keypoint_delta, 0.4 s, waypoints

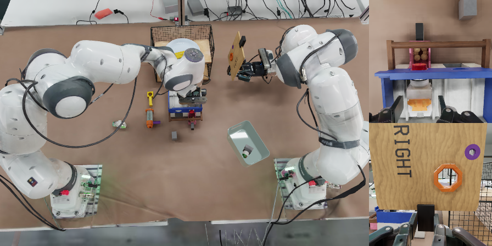R 228 918 693, -100 0 -7, -7 0 100, 26. L 25 968 550, -1 100 1, -100 -1 -4, 51. Camera 1055, -1 91 40, 100 1 0

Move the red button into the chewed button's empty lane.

R500500500498500526502500474 L503504497505501499496500499
